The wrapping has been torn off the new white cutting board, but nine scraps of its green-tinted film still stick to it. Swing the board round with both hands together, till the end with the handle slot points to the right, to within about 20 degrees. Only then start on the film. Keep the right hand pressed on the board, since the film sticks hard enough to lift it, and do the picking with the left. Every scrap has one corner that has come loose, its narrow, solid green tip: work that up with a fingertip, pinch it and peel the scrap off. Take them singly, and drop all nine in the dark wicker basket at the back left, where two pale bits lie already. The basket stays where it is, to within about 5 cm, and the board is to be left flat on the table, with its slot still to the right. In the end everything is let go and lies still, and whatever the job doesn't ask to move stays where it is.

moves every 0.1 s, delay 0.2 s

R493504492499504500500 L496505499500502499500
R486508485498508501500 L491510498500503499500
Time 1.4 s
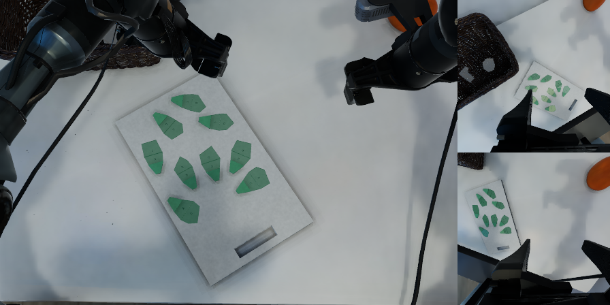C571 R550671327483598514594513531100 L484665341525595518588485456100

R471515468497517502500 L482521495501507498500
R459519456497523503500 L475527494502509495500
R452522449497528504500 L472529494503511494500
R450523448497530504500 L472530494504512493500
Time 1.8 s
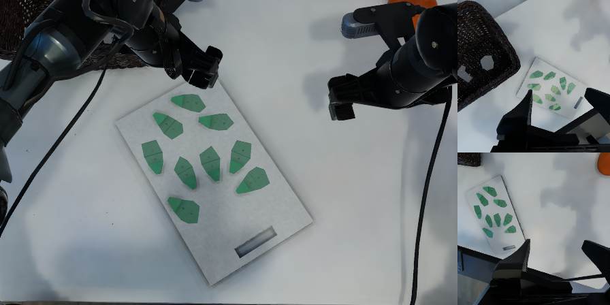C571 R543675319483598511597514520100 L479672339525596515586485452100

R450523448497531504500 L473530495505512493500
R450523448497531504500 L473530495505511493500
R450523448497532504500 L476532496505510494500
R450525448496532504500 L479535497505508495500
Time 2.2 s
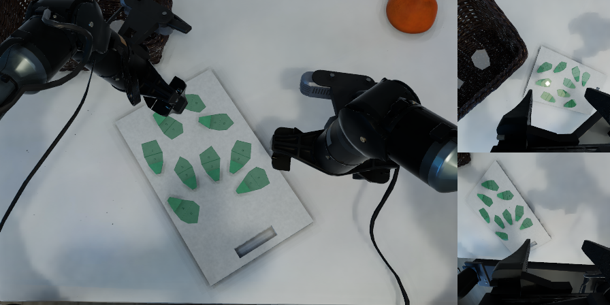C571 R525684300485598510598516487100 L468684336532594511578480440100

R454536453496529503500 L486540499504506496500
R459546457496526503500 L490546500503504497500
R473549472498517502500 L495541501502502497500
R485547485499510502500 L498533502
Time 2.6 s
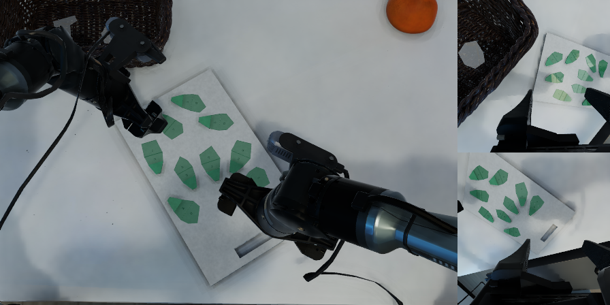C571 R507694284487598511587517454100 L461697334538592511571479432100

R494538495500504501500 L500523503
R497530499 L500518502
R499521500 L500513501
R499516500 L499510501
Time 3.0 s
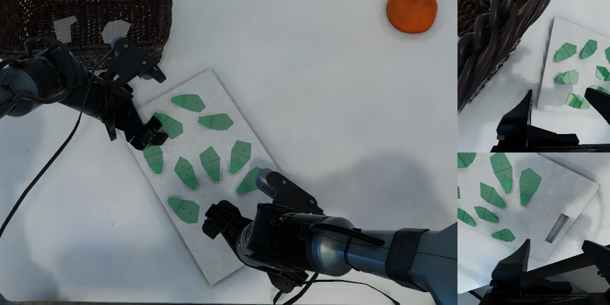C571 R501709278487599511580517443100 L460708334540591511569478431100

R500512500 L499507501
R500509500 L499506501
R500506500 L499506499
R500505500 L499505498
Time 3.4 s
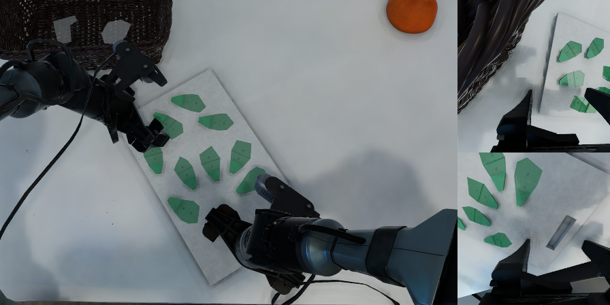C571 R501714278487598512580517443100 L461710335540591512568479430100

R500505500 L499505497
R500505500 L499505497
R501505500 L499505497
R501505500 L499505497
R500505500 L499505497
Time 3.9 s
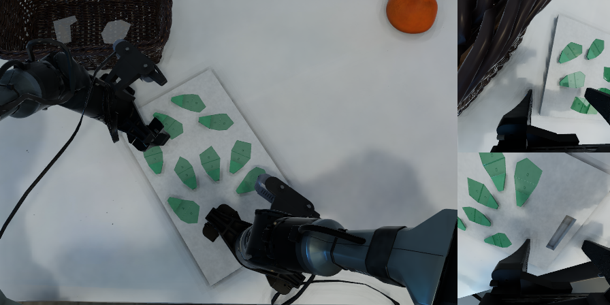C571 R501714278487598512580517443100 L461710335541590513569479430100

R500505500 L499505497
R500495500 L499496496
R500486501 L499488496
R497490507 L501491494
R492495513 L503495493
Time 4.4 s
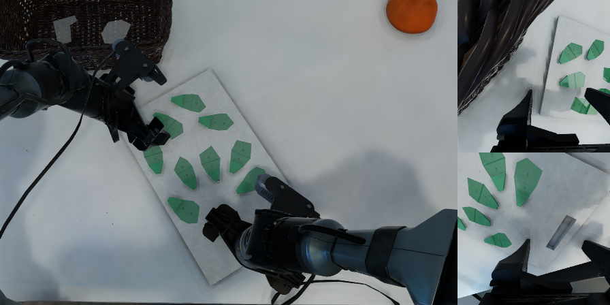C571 R501713278487598512580517443100 L461710335541590513569479431100

R491498514 L505496492
R493500514 L507496492
R493499511500500501500 L509495489
R492498511 L511495488499501499500
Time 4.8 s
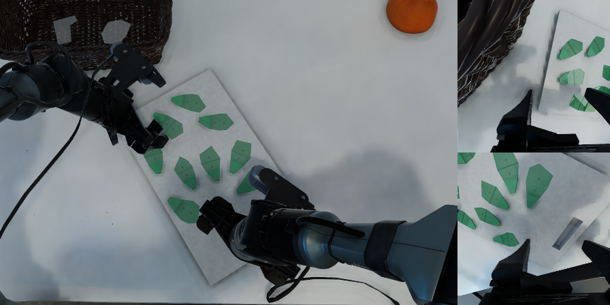C571 R499712282486598512581519444100 L460710333539591512570479432100

R489494511502500503500 L512494485497502498500
R487492511503499505500 L512493484495503498500
R486489512504498507500 L511493480494502498500
R484486516505497508500 L512492476492501498500
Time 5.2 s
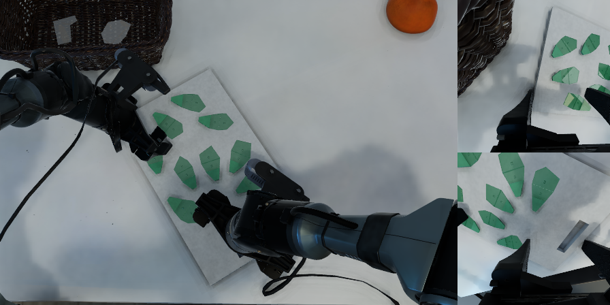C571 R497712284486598512581518444100 L462710331539591512570479432100

R489487518505494508500 L511493472492499499500
R494487520505492508500 L510494470492497499500
R498487523506489509500 L510494467492494500500
R500486526507487509500 L509495465492491501500
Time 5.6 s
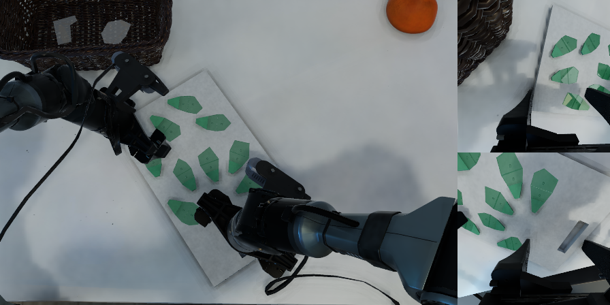C571 R499712284487598511582517445100 L461710328538592511573478435100

R501486528508486509500 L508496465492489502500
R501486529508486509500 L508497465492489502500
R500487530508486509500 L509497466492489502500
R500487530508486508500 L510498466492488502500
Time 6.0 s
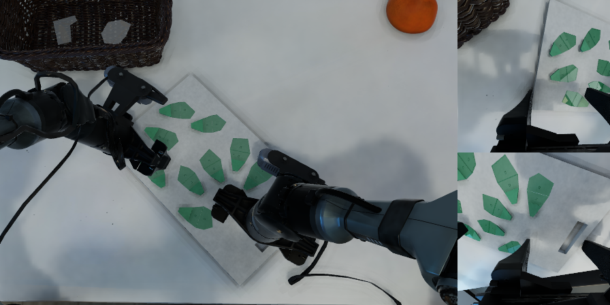C571 R506712287486599508588516456100 L460710322533594513582478447101

R500488531508486507500 L511497467493488501500
R500488531508486507500 L511498468493487501500
R500488531507487506500 L513497469493487500500
R499489530507487506500 L515496469493487500500
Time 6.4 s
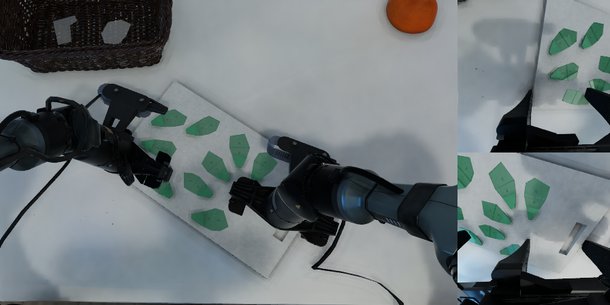C571 R512713291484599505594517469100 L460710315527595514590480461101

R499490530507486506500 L517495470493487499500
R497490530506486505500 L518494473494487499500
R495491529506486505500 L520493476495487498500
R493491529505487505500 L521493477496487498500
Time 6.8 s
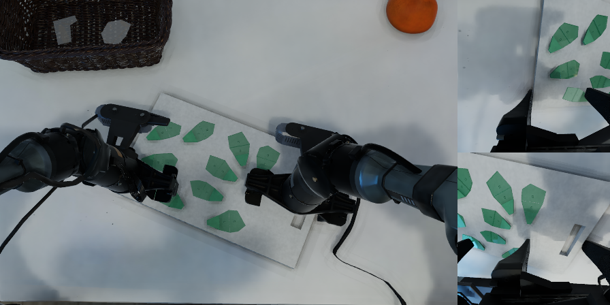C571 R519713296483599502597517482100 L462710308524596513595479477101

R492492529505487505500 L524492479497486497500
R490492529505486505500 L527491481497486496500
R488492526505488505500 L527490486498487495500
R486492523505489505500 L526490490499489495500
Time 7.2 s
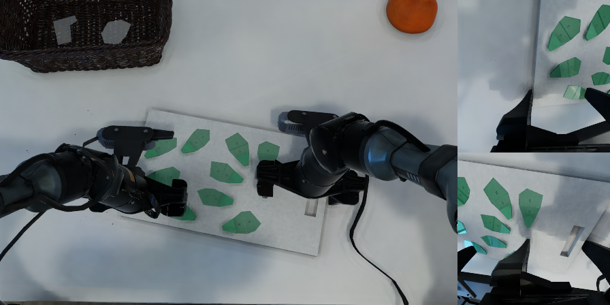C571 R523713301484599497599516496100 L466710299521597509598480493101

R484492518504492506500 L524490496501491495500
R483492515504494505500 L522489501503493495500
R483492510503497505500 L519488507505496495500
R483493507503498505500 L517488511506498495500
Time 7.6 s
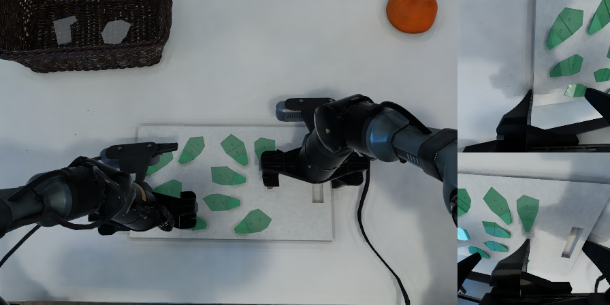C571 R525713306484599495598516507100 L469711293519598505598480506101

R499493507503499503500 L501491504503500497500
R513494509502499502500 L485494495499500499500
R512485509502500502500 L486485496
R510476507 L490477496
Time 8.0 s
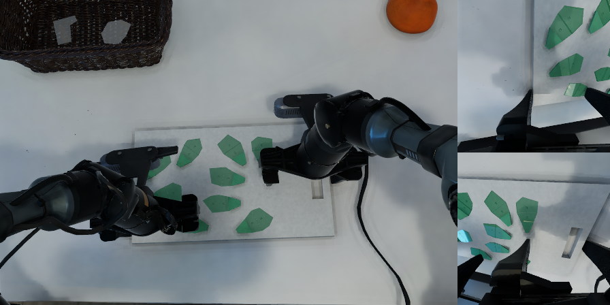C571 R524713307483598496598517509100 L469710291519598505598480509101

R502472502498512505500 L495474503499495501495
R496471500494524508500 L496474511499490502495
R492475501490537511500 L496478521500482503489
R489480501487543513500 L495483526499478503491
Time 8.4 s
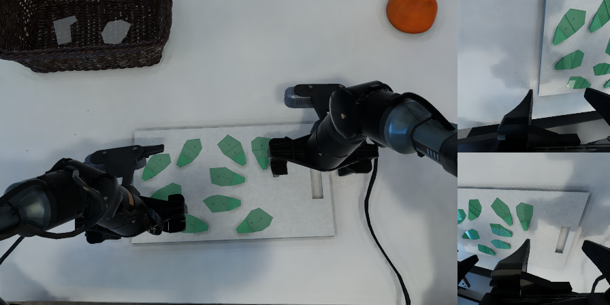C571 R526707309479598498598521504100 L465705290519598503597481512097

R488487500484545514500 L494488528499475503488
R488492498481546514500 L494492528499474504491
R488498498479545514495 L493496527499474504487
R488501499478545514495 L493497527499474505491
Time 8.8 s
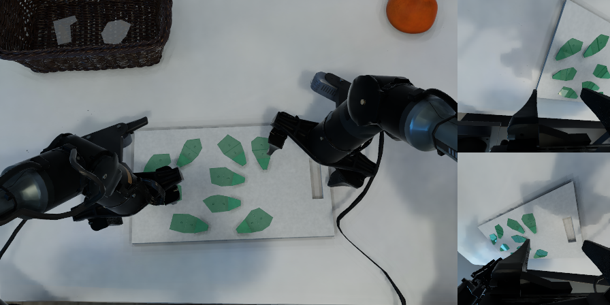C571 R521701309465594497585530456100 L464702298514599505592485536082

R488505501476544513500 L493499528499474504488
R489510501474543513500 L493500528499473504491
R490513501475538511500 L493500525500476504490
R492513501477533510500 L494500523500479504493
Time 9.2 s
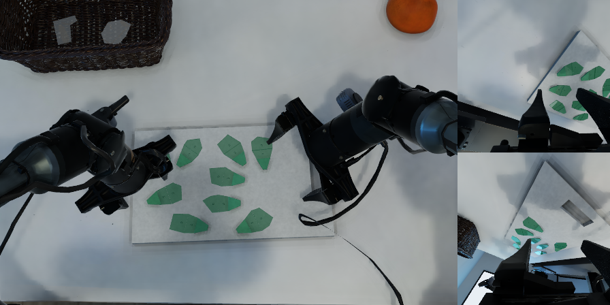C571 R516701309449586496547523415095 L462702306507600506578490562066

R494511501482525508500 L495499518501484503494
R496508501486518506500 L497498515501488502500
R498504500492510504500 L498497510501493502500
R499501499495505502500 L499496507501497501500
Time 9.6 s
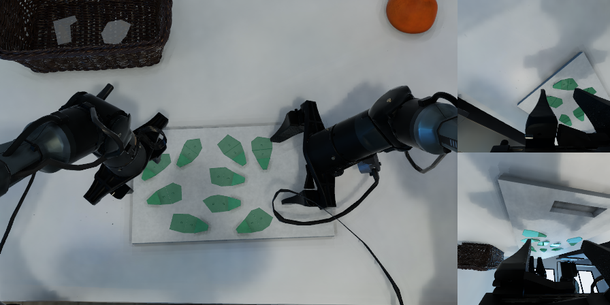C571 R513705310439579497513505401095 L460704312502600506562494578056

R500500498497502501500 L499495505
R500500497 L500495504
R500500498 L500495504
R500500498 L500495505
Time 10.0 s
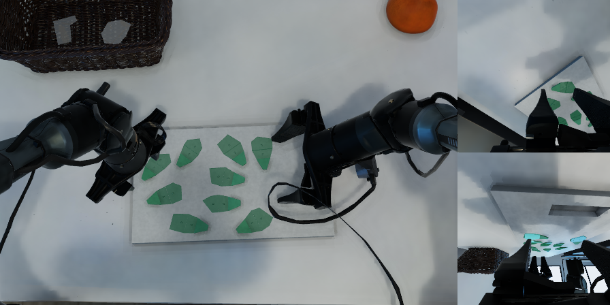C571 R512706311438578497507502400095 L460704313501600506558494581055

R500499498 L500495504
L500497503
L500498501
hold
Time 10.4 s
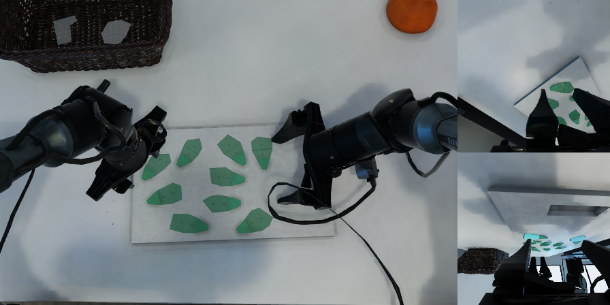C571 R512705311437578496506500400095 L460704314501600507559494581055

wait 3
R504507500500501500500 L501500501
R509513499 L503501501
R509517499 L504503501
R508518499501500498500 L505505501501499500500
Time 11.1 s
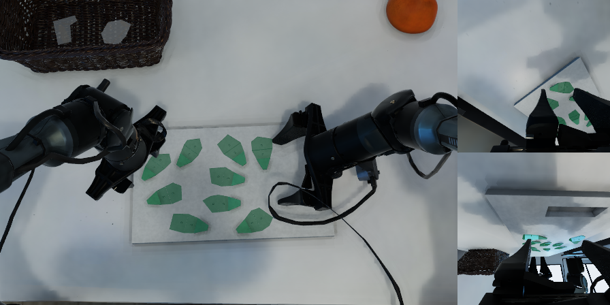C571 R513706310437578496505499400095 L460704314501600507558494581055

R507518498500500496500 L506508500
R509518498500501495500 L506510500
R511521496498501493500 L505512499
R514525494497502492500 L504513499
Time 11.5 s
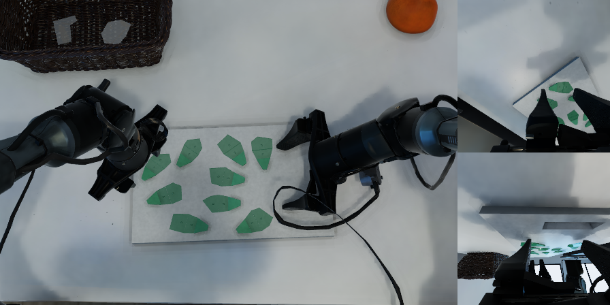C571 R514709309437577496506499400095 L461704314500600508557494582055

R515528492496502491500 L503514498
R517531491496502490500 L501514497
R519533491495502489500 L501515496
R520536489495503488500 L500515495
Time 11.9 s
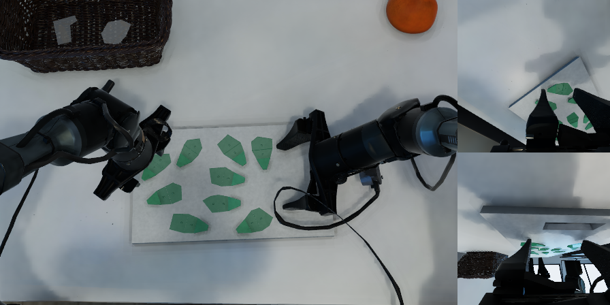C571 R515710309436577496507501400095 L462706315501600508557493582055

R521537489494503487500 L500514495
R523538488494503486500 L500513494
R523538488494504486500 L500512494
R524539488494504486500 L499511494
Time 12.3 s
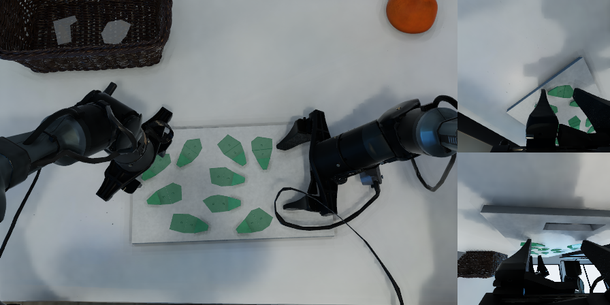C571 R515710309436577496507501400095 L462708315501600509557492582055

R524539488494504486500 L499509494
R524539488494504486500 L499508494
R523538488494504486500 L499507495
R524539488494504486500 L500507495
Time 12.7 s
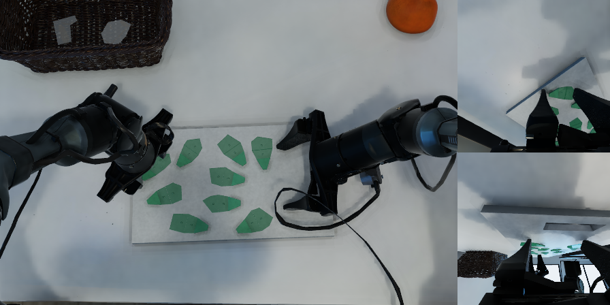C571 R515710309436577496508502400095 L462710315501600509557492582055

R524539488494504486500 L500507495
R524538488494504486500 L500506495
R523538488494504486500 L500504497
R523539488494504486500 L500504497
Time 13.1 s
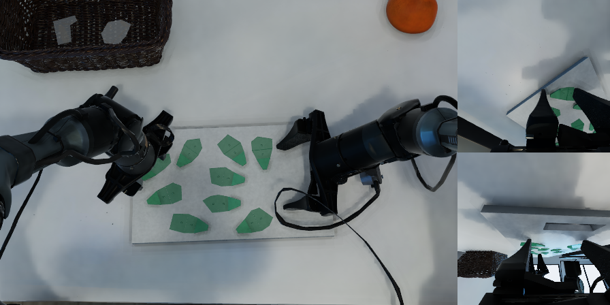C571 R515710309436577496508502400095 L462710315501600508557493582055

R524539488494504486500 L502501500499500500477
R524539488494504486500 L505499504499500500477
R524539488494504486500 L505496505499500500479
R524538488494504486500 L504492505500500500488
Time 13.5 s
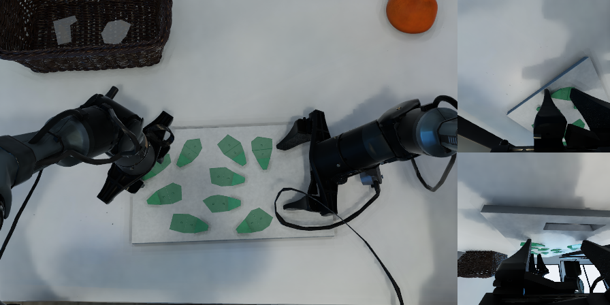C571 R515710309436577496508502400095 L462710315500600508557493582038

R524538488494504486500 L505483505501500499484
R524539488494504486500 L506474507502500498489
R523539488494504486500 L506476508503500497491
R523538488494504486500 L506482507504500497495
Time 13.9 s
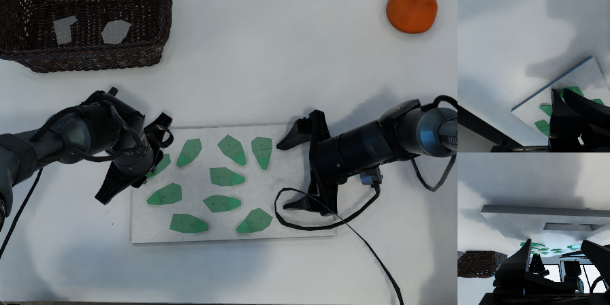C571 R515710309436577496508502400095 L461709313498600504557498582015

R524538488494504486500 L503503502502500498518
R524539488494504486500 L502520500501500499521
R523539488494504486500 L502521499501500499506
R524539488494504486500 L501516499
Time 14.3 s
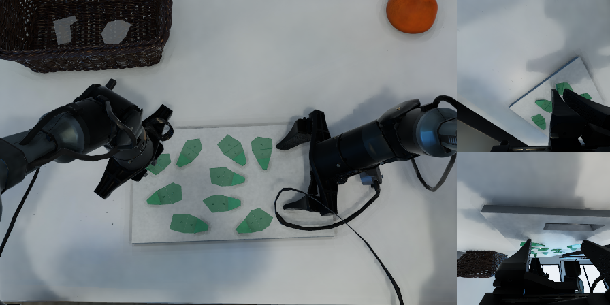C571 R515710309436577496508502400095 L462707315499600507557495582021

R524539488494504486500 L502503501500500499476
R523539488494504486500 L502497501500500500477
R524538488494504486500 L501492499498500501492
R524538488494504486500 L503487502
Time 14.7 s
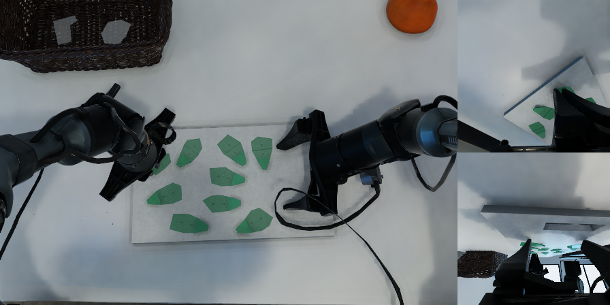C571 R515710309436577496508502400095 L462710316501600509558492581005

R523539488494504486500 L506479507
R523539488494504486500 L508472511
R524539488494504486500 L507463510
R524538488494504486500 L503458506
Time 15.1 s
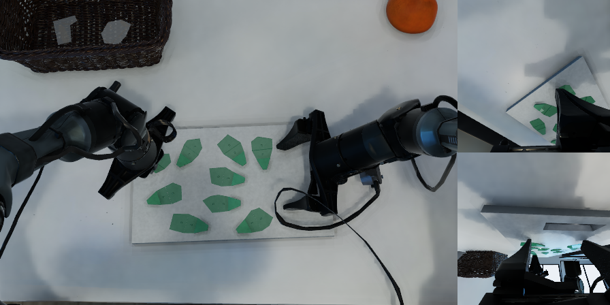C571 R515710309436577496508502400095 L463708316500600507558494581001

R524538488494504486500 L492444515505501499500
R524539488494504486500 L484438527510503500500
R524539488494504485500 L476436538514505501500
R524539488494504485500 L470438545516506502500
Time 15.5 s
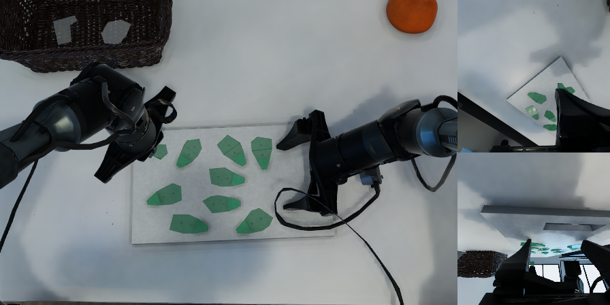C571 R515710309436577496508502400095 L463695320500600510558492581002

R524539488494504486500 L464446551517508503500
R524538489494504486500 L461454555517509504500
R524539488494504485500 L457466559515509504500
R524539488494504486500 L456475562514510504500
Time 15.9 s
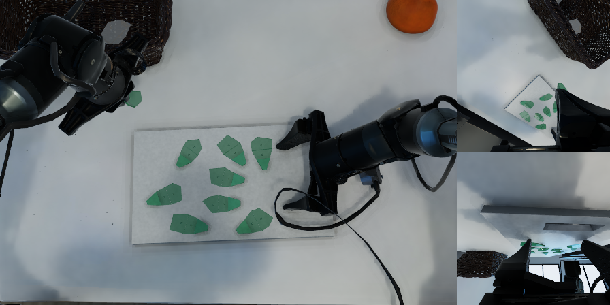C571 R515710309436577496508502400095 L455678335500597526563480575002

R524539488494504486500 L456492564513510505500
R524539488494504485500 L458503565512510504500
R524539488494504486500 L465514557509508503500
R524538488494504486500 L472521548507507502500
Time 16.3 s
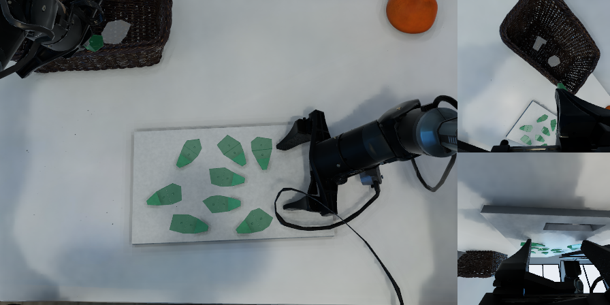C571 R515710309436577496508502400095 L441672355498592539572474564002

R524539488494504485500 L481519534505505501500
R524539488494504486500 L488514526504504500500
R524538488494504486500 L494503517503502499500
R524539488494504485500 L497496512503501499500
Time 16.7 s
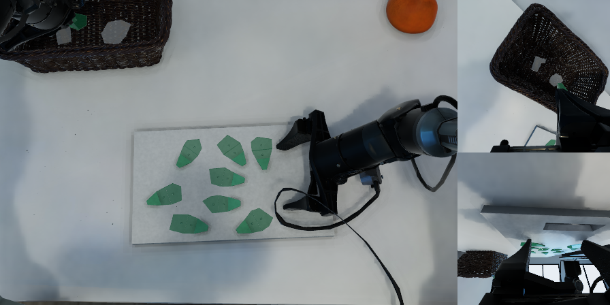C571 R515710309436577496508502400095 L432682368499591542577474558002

R524539488494504486500 L498492508503500499500
R524538488494504486500 L499492506503499499500
R524539488494504486500 L499492506503499499500
R524539488494504486500 L499492506503499499500
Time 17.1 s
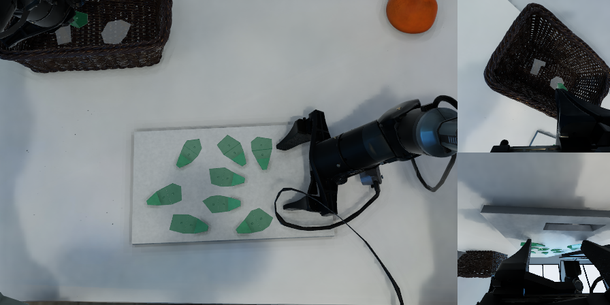C571 R515710309436577496508502400095 L431683370500590543578474556002

R524539488494504485500 L499493505
R524539488494504485500 L499495503
R524539488494504486500 L500497502
R524539489494504486500 L500498501
R524539488494504485500
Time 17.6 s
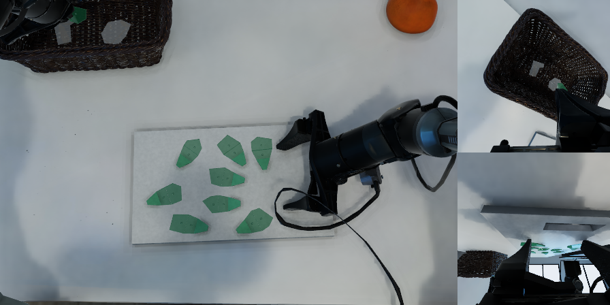C571 R515710309436577496508502400095 L431682372500590544578472556002

R524539488494504486500
R524539488494504486500
R524539488494504485500 L505499491499501500540
R524539488494504486500 L510498482498502501540
R524539488494504486500 L521499461494504501540
R524539488494504485500 L532500444491506502521
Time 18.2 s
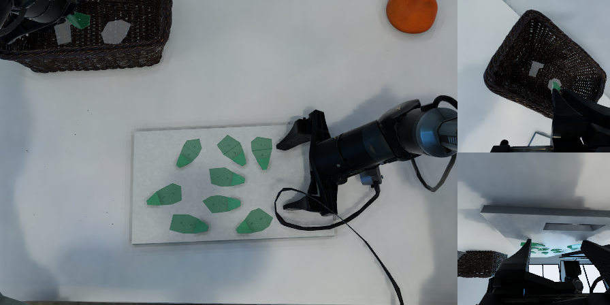C571 R515710309436577496508502400095 L431682371500589545578472556023

R524538488494504486500 L537503432489508502508
R524538488494504486500 L537506428487508503500
R524539488494504485500 L536512428486508502500
R524539488494504486500 L535516428486508502500
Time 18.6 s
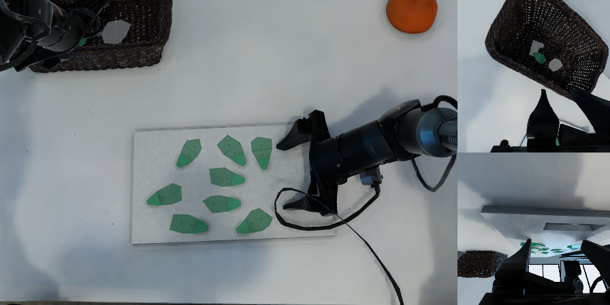C571 R515710309436577496508502400095 L441680355503592539581476553054

R524538488494504486500 L533522428486508502500
R524539488494504486500 L533525429486508502500
R524539488494504486500 L532527429485508502500
R524539488494504485500 L532527430485507502500
